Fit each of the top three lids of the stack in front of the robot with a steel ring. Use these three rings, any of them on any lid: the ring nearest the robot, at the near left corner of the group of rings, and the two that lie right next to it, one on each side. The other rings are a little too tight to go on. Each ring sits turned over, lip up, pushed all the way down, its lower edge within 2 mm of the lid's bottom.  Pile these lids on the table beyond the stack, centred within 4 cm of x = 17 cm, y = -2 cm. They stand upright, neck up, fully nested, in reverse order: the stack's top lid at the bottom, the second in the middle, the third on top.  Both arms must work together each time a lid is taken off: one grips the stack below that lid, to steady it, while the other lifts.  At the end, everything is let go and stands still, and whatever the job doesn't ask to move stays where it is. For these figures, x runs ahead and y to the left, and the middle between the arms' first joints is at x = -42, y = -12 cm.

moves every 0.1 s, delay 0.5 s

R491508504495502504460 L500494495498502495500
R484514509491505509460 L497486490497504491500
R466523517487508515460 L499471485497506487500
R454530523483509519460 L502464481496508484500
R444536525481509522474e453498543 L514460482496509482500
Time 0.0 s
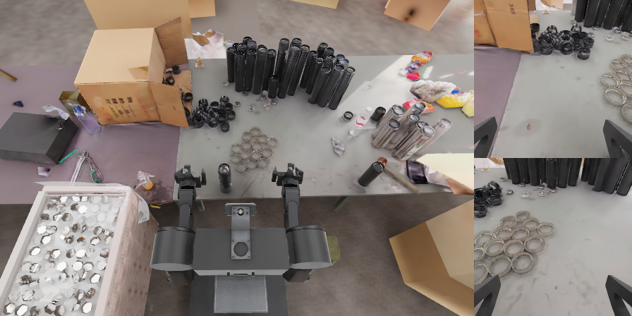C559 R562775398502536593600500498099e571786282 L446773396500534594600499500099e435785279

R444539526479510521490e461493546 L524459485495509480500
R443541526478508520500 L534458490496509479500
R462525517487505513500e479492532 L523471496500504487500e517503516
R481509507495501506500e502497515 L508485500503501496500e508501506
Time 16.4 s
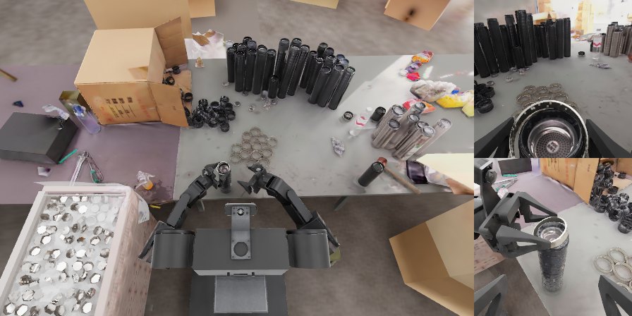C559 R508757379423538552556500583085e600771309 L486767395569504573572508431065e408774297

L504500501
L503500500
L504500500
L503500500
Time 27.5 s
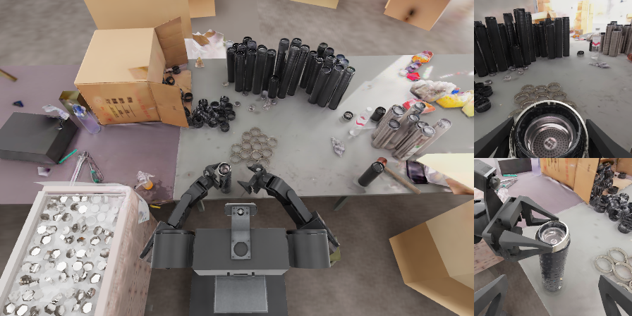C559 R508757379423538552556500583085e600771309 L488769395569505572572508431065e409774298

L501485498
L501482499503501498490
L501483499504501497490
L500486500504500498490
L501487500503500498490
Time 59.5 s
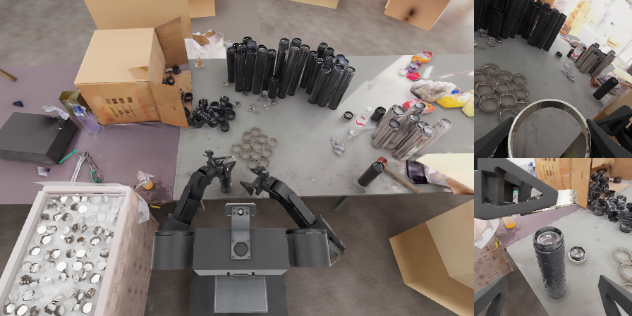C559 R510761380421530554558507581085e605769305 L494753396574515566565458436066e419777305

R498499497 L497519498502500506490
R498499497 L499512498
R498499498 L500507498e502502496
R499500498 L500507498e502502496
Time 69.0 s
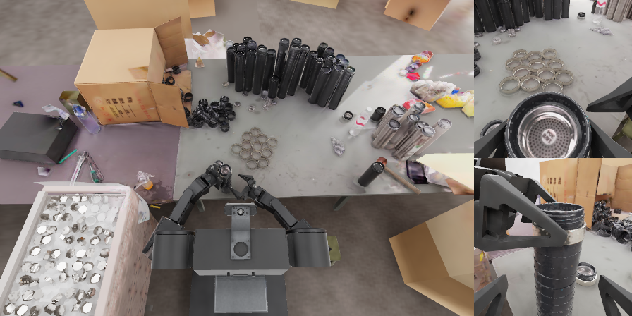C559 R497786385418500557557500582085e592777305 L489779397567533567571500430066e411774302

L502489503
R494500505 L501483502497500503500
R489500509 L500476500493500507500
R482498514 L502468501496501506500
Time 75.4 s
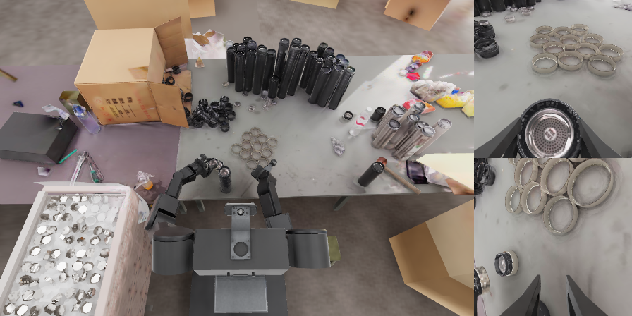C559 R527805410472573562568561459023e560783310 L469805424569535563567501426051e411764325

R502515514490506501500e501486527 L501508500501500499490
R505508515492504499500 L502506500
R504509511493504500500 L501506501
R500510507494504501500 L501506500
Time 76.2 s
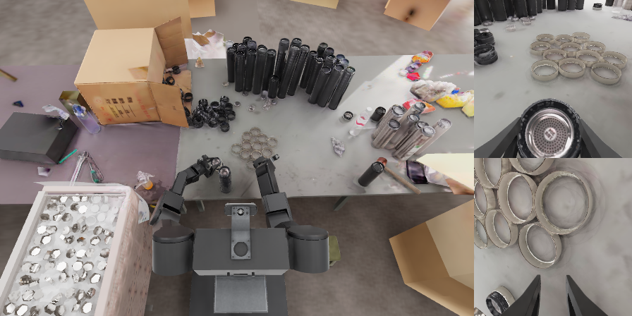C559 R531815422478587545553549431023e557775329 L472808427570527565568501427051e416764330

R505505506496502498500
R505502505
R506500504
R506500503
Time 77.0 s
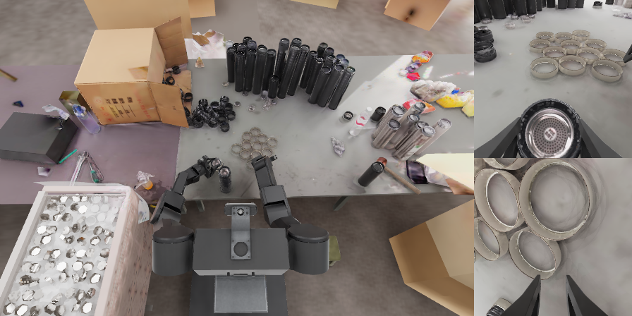C559 R528820424478590537546543422023e555771336 L472810427570528565568501427051e416764331

R503501500
R503501500
R503501500
R502500500
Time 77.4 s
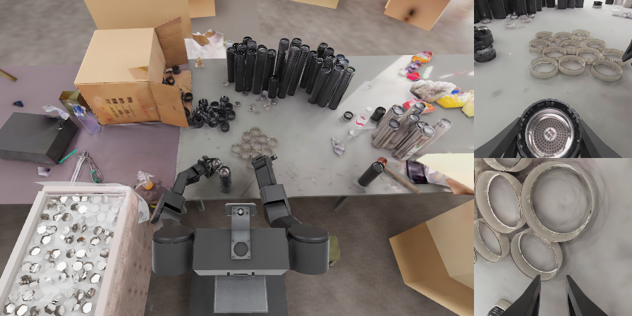C559 R528820425478590537546543422023e555770337 L472810427571528565568501426051e416764331

hold
hold
hold
L500503500
L501506501
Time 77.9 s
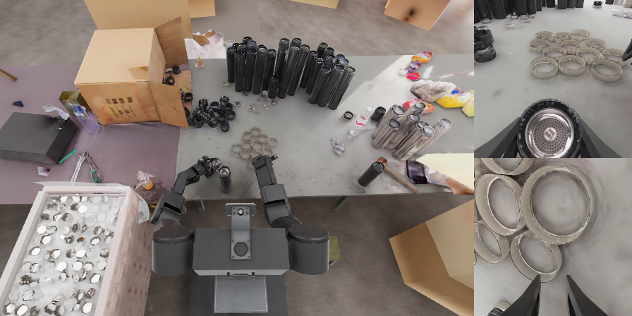C559 R529820425478591537546542422023e555770337 L472810427571528565568501426051e416764331

L502507501
L504505502
L504503502
L504502503
L504501503
L504501503
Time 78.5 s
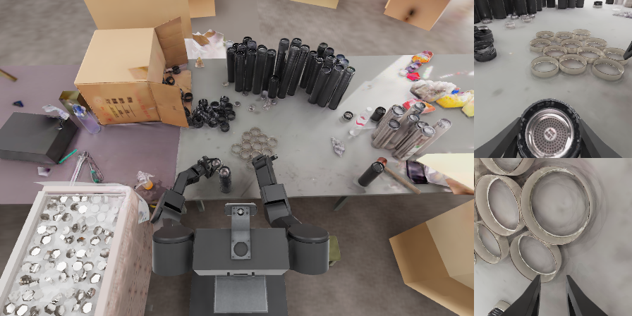C559 R529820425479591537546542422023e555770337 L472811428570528565568501427051e417763332

L504502502
L503503501499500501490
L503505500498500502490
L502506501497500503490
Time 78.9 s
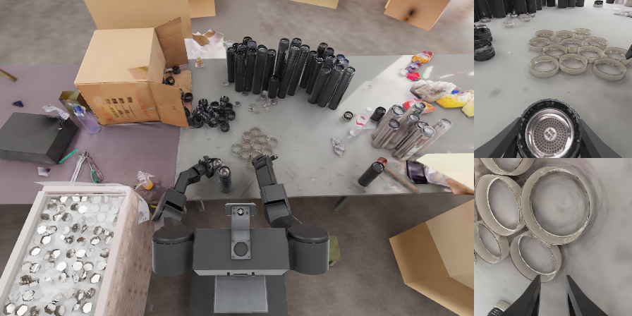C559 R529820425479591537546542422023e555770337 L473812429570528565568501427051e418763333

L503507501495500504490
L503507502494500506490
L503503501497500503490
L502501501497500503490
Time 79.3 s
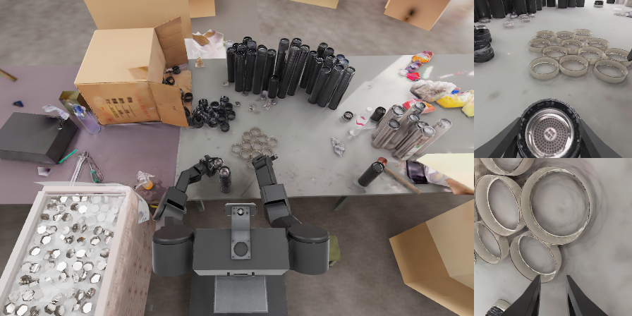C559 R529820425479591537546542422023e555770337 L474812430570528565568501427051e420763335

L502505500494500505490
L503506500494500506490
L503507499494500506490
L502505498496500503490
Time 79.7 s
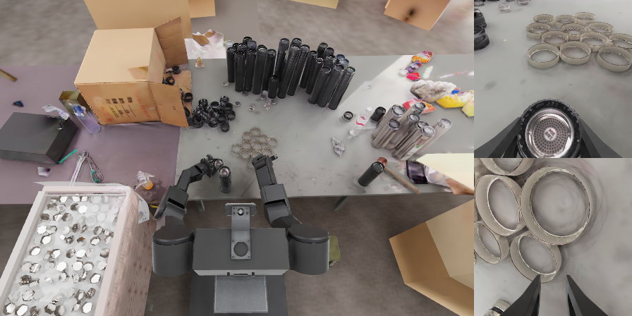C559 R529820425479591537546542422023e555770337 L475816430568538563568501426051e420762336

L501503497
L501504496
L501504496
L501503496
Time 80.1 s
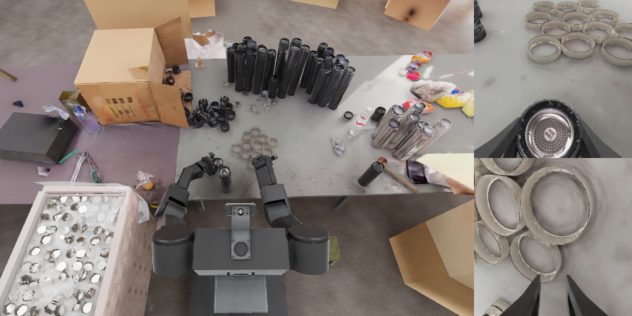C559 R529820425479591537546542422023e555770337 L475817431564547560567502426051e421761337

L501503497
L501503497
L500504497
L501503497
L500503497
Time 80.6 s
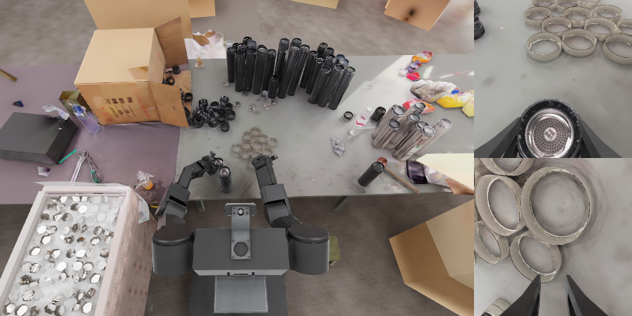C559 R529820425479591537546542422023e555770337 L475817432563549559568502426051e422761338

L500503497
L500503498
L500503498
L500503498
L500503498
L500503498
L500503498
L500503498
L500503498
L500502498
L500502498
R499505501 L500500498
R498510502 L499498499
R497513501 L499498499500500501535
R495512501 L498498500500500501535
R493507503 L498497502501500500531
R493505504 L496491508502499500510
R493504503499500502492e503495506 L496491508
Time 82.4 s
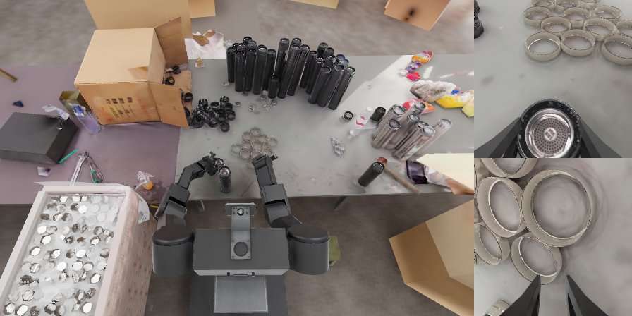C559 R530821425480590537547543423023e555770337 L476817431564549559568501426051e422761337

R492504502499500502492e503495506 L496491508
R497503502500499499495 L497491508
R503504501 L499491507
R502504501500500500495 L499493506
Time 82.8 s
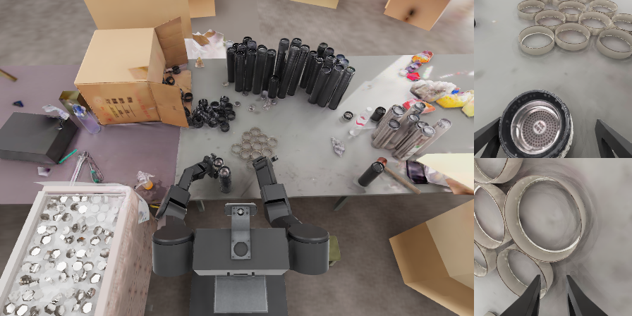C559 R531825426481591537547542422023e555770338 L477819429564551558567500426084e422762336

R501504502500500500495 L500493505
R501503501500500500488 L500494504
R500502500499500500490 L500496502
R501502499 L500498501
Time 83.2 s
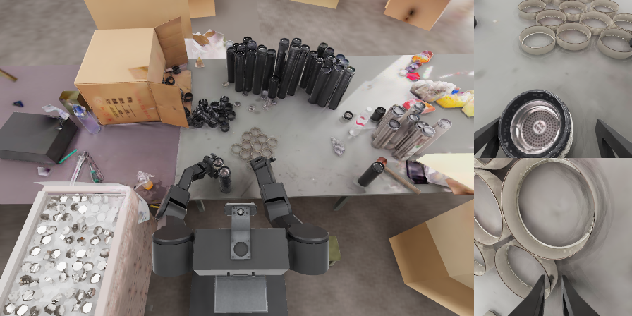C559 R528827426478591536546542422015e555769339 L476819429564551558567500426084e422762336

hold
hold
hold
hold
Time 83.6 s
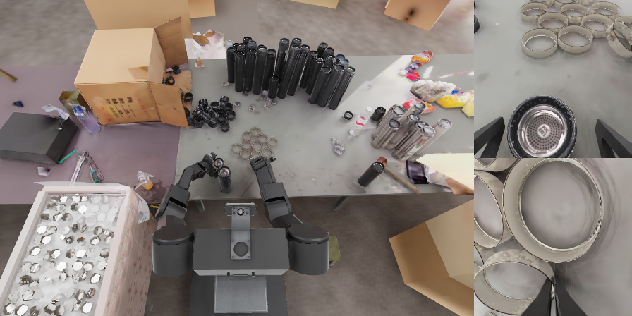C559 R528827426479590537547543423003e555768339 L476818430563551559568501426084e422762337

hold
hold
hold
hold
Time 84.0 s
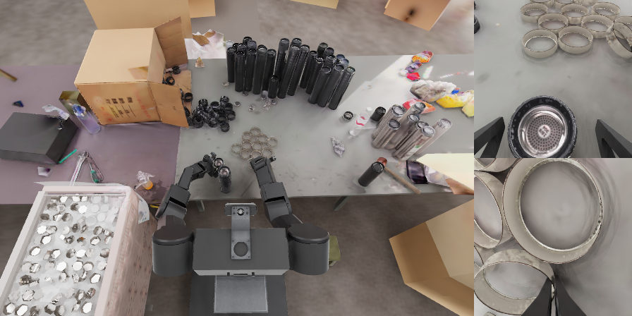C559 R528828427479590537547543423003e555768340 L476818430563551559568501426084e422762337

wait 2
R500498499 L500498500
R500494499 L501495500
R500485502 L501489500
R499477504 L501483500
R499460500510497500498 L498475500
R499447493517495499498 L496471498
R498445485526492499498 L489466490
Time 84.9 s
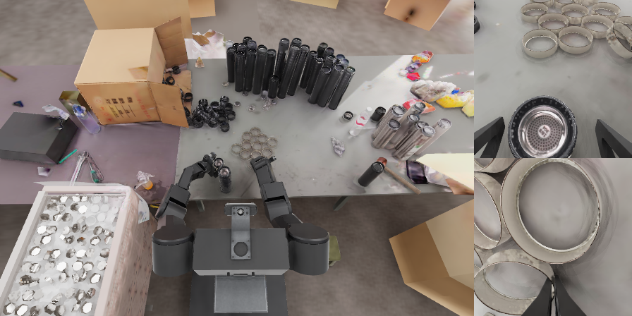C559 R528828426479591535547541422003e556768340 L476817430563551558568500426084e422762337

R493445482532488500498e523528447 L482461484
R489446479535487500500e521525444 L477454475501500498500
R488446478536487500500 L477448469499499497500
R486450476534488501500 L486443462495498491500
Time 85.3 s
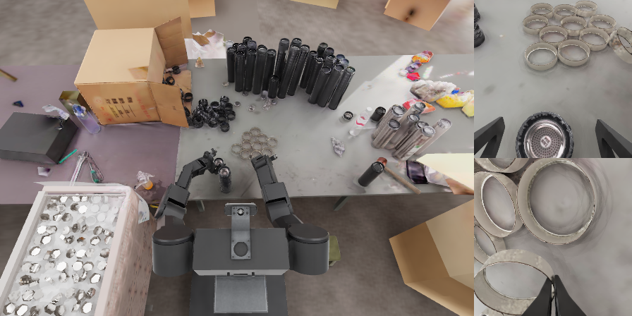C559 R529819424478590537547543423003e558770337 L477809431563551558568500426084e420762335

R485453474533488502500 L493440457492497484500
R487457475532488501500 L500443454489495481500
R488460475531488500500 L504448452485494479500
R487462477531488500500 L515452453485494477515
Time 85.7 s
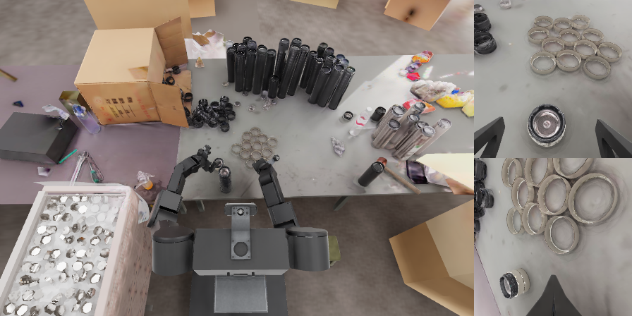C559 R528802418471569567558568455000e567780318 L471794424564551557568495427084e412764326

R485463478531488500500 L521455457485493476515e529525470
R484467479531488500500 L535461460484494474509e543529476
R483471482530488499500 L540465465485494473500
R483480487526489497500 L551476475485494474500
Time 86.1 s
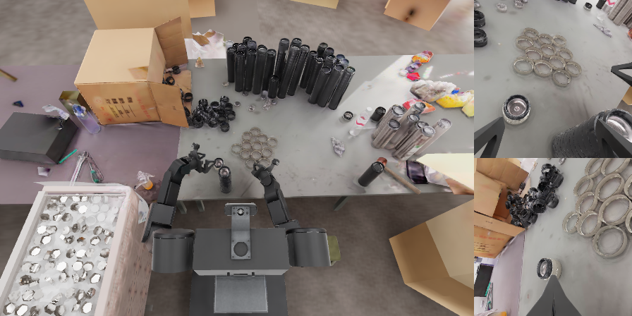C559 R523786410457532585561579501000e574784300 L467772409572545553569464437084e409769312

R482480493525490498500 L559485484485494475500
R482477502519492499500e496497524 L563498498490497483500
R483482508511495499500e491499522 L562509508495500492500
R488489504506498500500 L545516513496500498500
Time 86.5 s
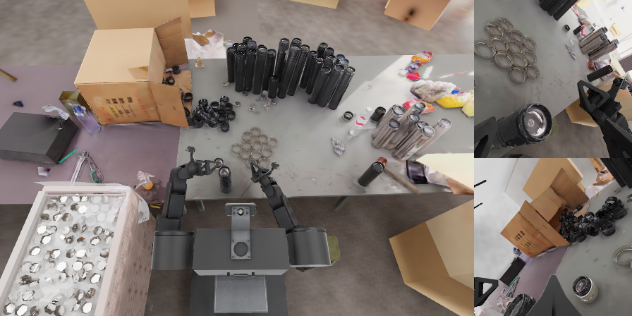C559 R518768401442489581555568548000e582782296 L476757394579532552555427460099e420778303

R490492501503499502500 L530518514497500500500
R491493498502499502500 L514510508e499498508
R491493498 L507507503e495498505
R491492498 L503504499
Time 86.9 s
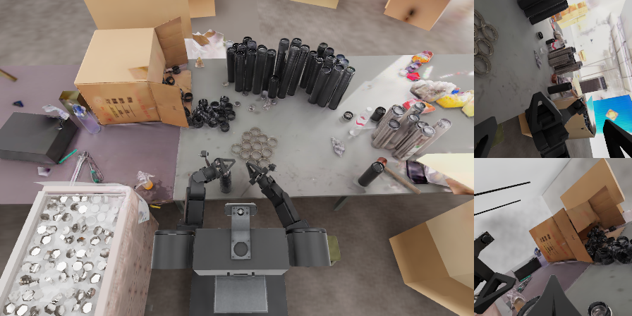C559 R513762399432469567549549572000e586780301 L498751391583516554533408477099e442785301

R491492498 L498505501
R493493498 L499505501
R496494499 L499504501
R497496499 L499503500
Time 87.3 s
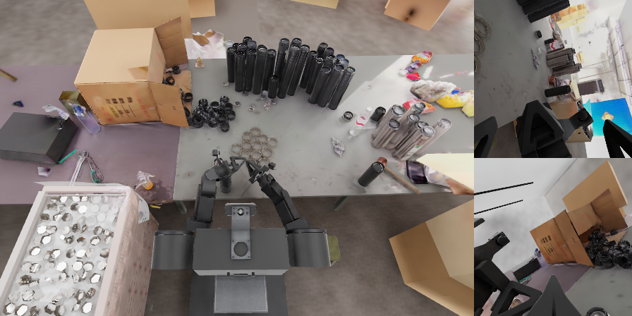C559 R513761400432467566549547574000e585780303 L508755395583515554531407479099e448785304

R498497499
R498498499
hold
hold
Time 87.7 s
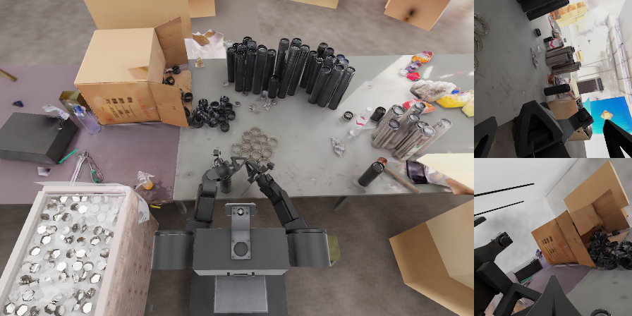C559 R511761400432466565548547574000e584780303 L509755395583516553531407479099e448785305

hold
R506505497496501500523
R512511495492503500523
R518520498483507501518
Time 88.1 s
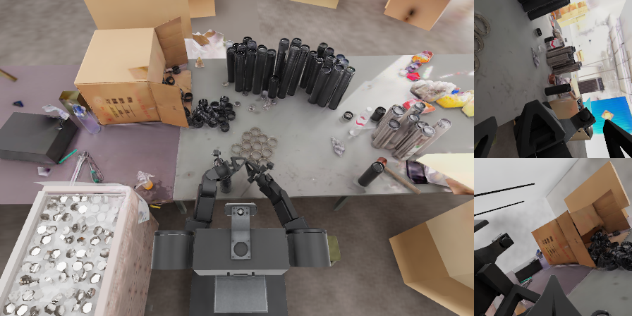C559 R511760400432466565548547574000e584780303 L509756395583516553531407479099e447784305

R521532500475510501500
R519533504473511501500
R514529508472511503500
R513526511472511503500
R513528512472511502500
R512529515472512502500
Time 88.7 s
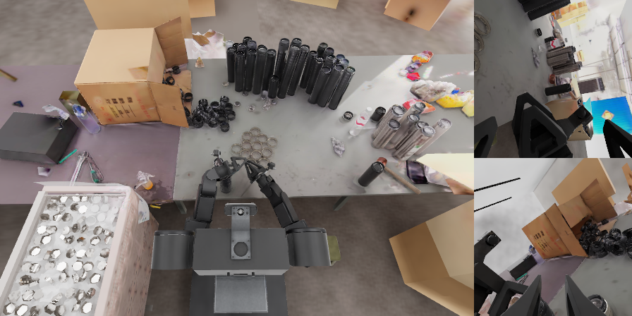C559 R514766401436480574553558562022e583781300 L509756395583516553531407479099e447784305

R511527519472512503500
R510523523473512502500
R512528524472512500500
R511536522470511501500
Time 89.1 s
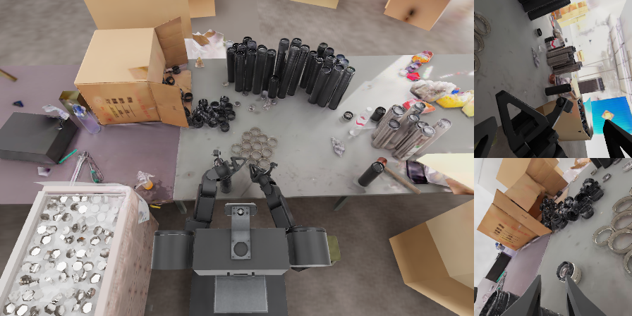C559 R520781405450516585561576522022e577784296 L509756395583516553531407479099e447784305

R510539521470511501500
R511538520470512500500
R510537518470511499500
R508534515474509499500
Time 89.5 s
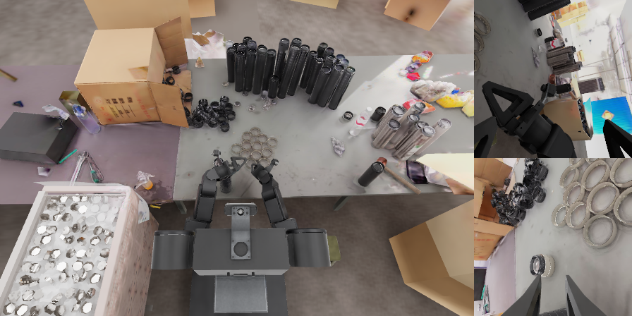C559 R524792412463550578560577478022e568784305 L509756395583516553531407479099e447784305

R507533511477508500500
R504532504485505500500
R501529500492502500500
R498524497495501501500
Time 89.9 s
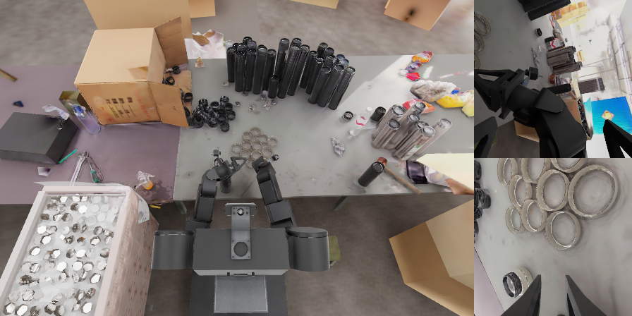C559 R527805419474579556553560440022e562777324 L509756395583516553531407479099e447784305

R498523497496501502500
R498517498497501502500
R500512498497501501500
R500507499e504497503
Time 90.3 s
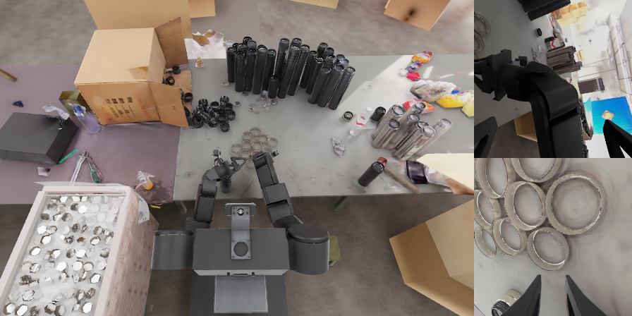C559 R529812426480589540548545425022e558769338 L509756395583516553531407479099e447784305

R500505499e505498503
R505505498
R506506497
R506506497
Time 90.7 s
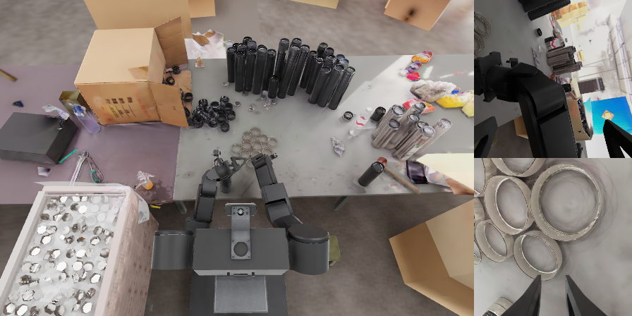C559 R529819426480590538548543423022e557769338 L509756395583516553531407479099e447784305

R506506497
R506506498
R506504499
R505502499
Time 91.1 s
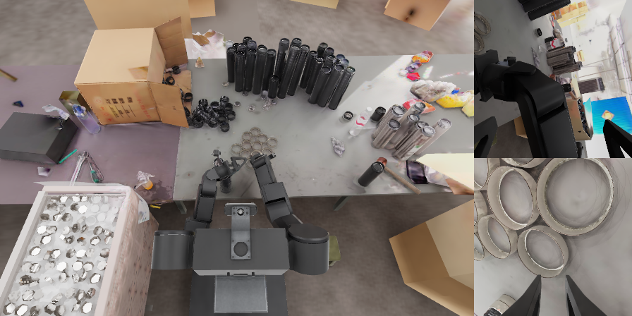C559 R526818426478590538547544424022e557769339 L509756395583516553531407479099e447784305

R503500500
hold
hold
hold
R500504502
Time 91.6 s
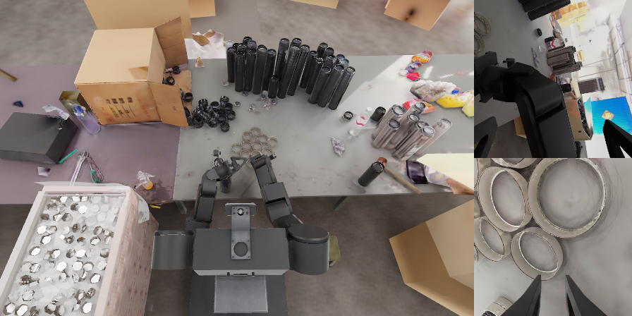C559 R527820426478590537547543423022e557769339 L509756395583516553531407479099e447784305

R499509504
R499512503
R497510502
R494508501
R494507501
R494506501499500501493
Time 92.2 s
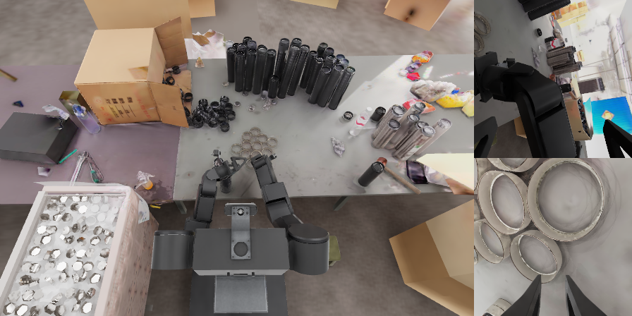C559 R528821426479590537547543423022e557769339 L509756395583516553531407479099e447784305

R492505501499500501493
R491504501500500502495
R490504500e501497503
R490504499500500502495e502497503
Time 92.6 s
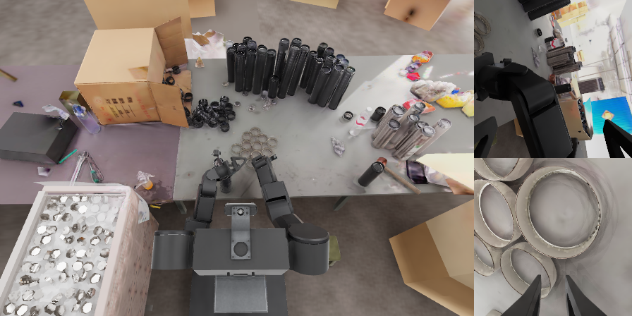C559 R529825427480591537547542423022e557768340 L509756395583516553531407479099e447784305

R497503500500498498495
R502502501500500499487
R502501501500500499490
hold
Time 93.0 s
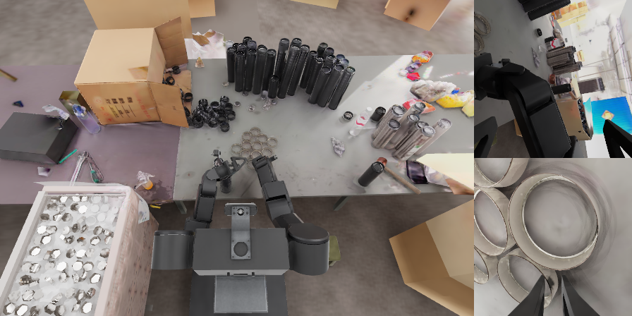C559 R529827428479591537546542422015e557767341 L509756395583516553531407479099e447784305

hold
hold
hold
hold
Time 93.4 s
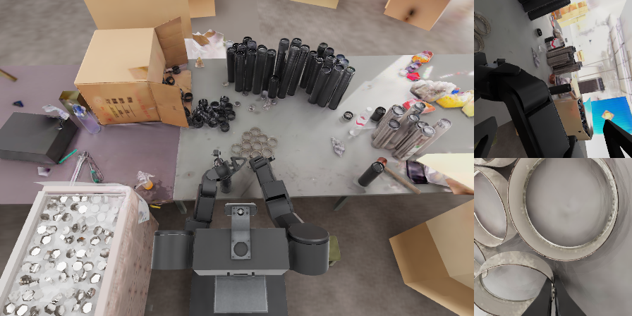C559 R527828427478590537546543422003e557767342 L509756395583516553531407479099e447784305

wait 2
R500497500
R500493500
R500485501
R500479501 Le490498504
R500462497509497500498 Le488498505
R500450490514495500498
R498449481524491500498 L502497501
R494452477531489500498 L501497501
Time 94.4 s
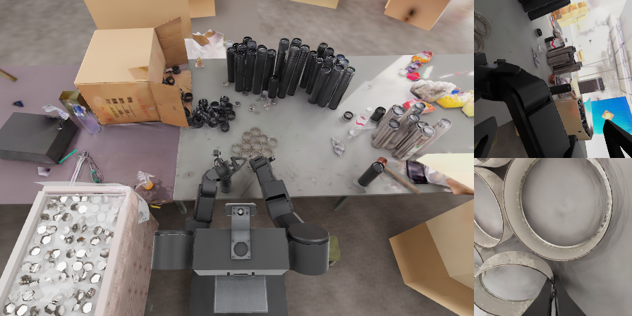C559 R527827427479591535546541421002e558767342 L509756395583516553531407479099e447784305

R490453472533488501498 L501498501
R488453472533487501498 Le492498504
R490454474533488500498 L502499500e491498505
R491457474532488500498
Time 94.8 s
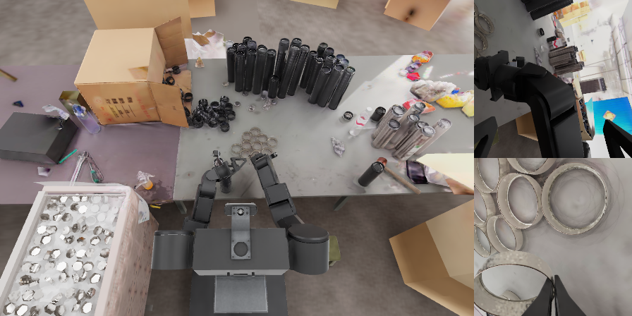C559 R528813425477587544550549429002e562770336 L508757395583518553533408480099e444784305

R490462472531488500498 L497501500
R490465472530488500498 L499500500
R488468473529488500498
R487469475529488500498
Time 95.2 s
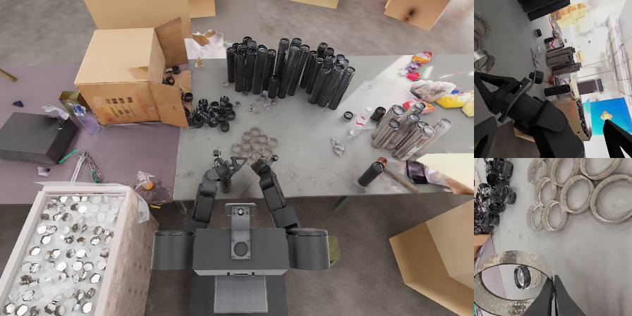C559 R525796417467559574558574467002e571780315 L509756395583516553531407480099e444784306

R486472478529488500498
R487477481528489499499
R486485487525490498499 Le494498503
R485485492524490498499 Le494498503
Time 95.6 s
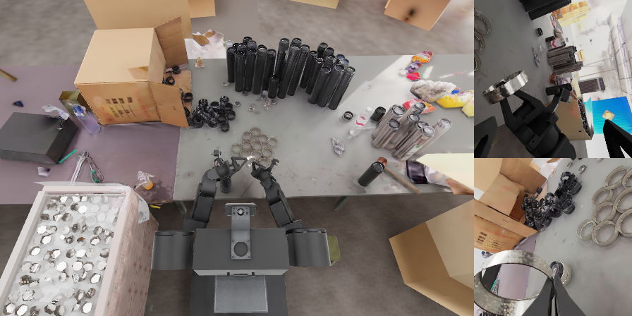C559 R521780408453520586560578515002e580782301 L509756395583517553532407480099e443784306

R485483502517493498498
R487486509510496498499e492499520
R491493504505498500499e492501509 L501498501
R495498503
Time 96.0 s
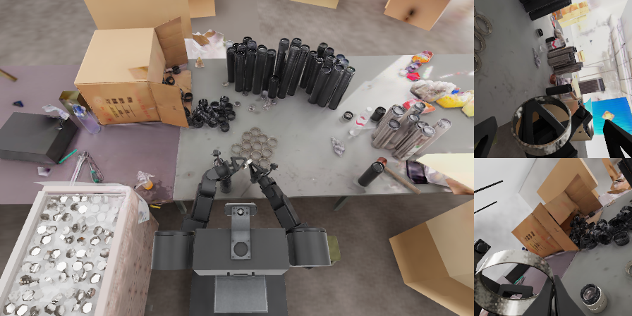C559 R516765399439481577553562558002e587780299 L508756395583517553531407480099e442783306

R495498500
R495496499
R495496499
R495496499
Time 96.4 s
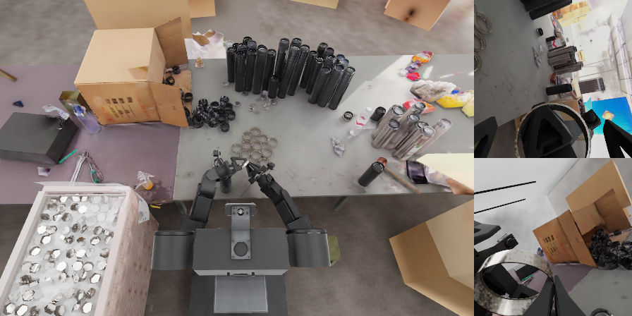C559 R511760399431467564548545575002e589778305 L508757395583517553532407480099e441783307

R496497499
R498498499
R499498499
hold
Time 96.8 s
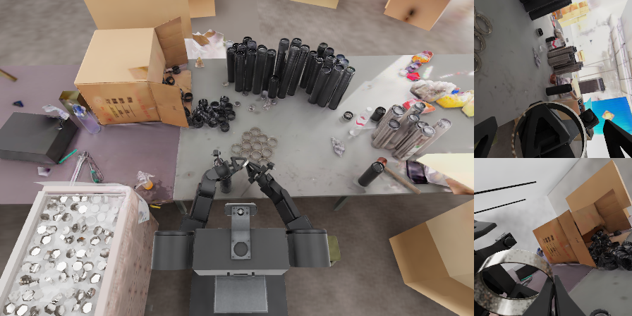C559 R511760399431467564548545575002e588778306 L508756395583517553532407480099e441783307

hold
hold
hold
L499500499502500503481
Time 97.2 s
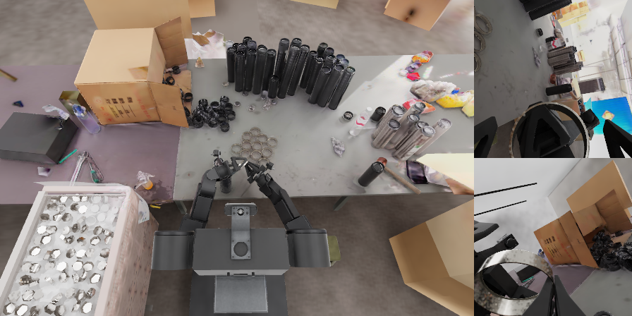C559 R510760399431466564547546575002e587778306 L509756395583517553532407480099e441783307

L499500498504499505481
L498500498504499504486
L498500498
L498502499
L498502499
L498503499
L498503499
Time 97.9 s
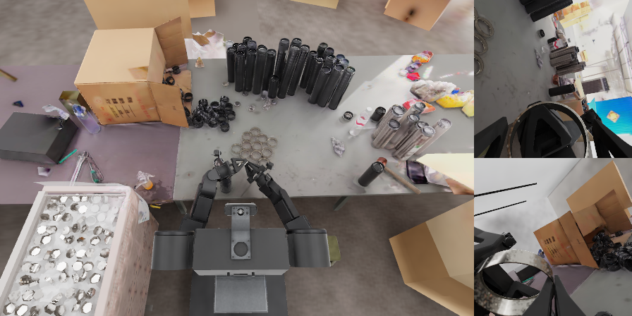C559 R510760399431466564547546575002e587779306 L509756395582518554535409478078e440783307

L498502499500500500460
L499501500500500500460
L499501499499500500460
L500501499499500500460
L500500500500500500460
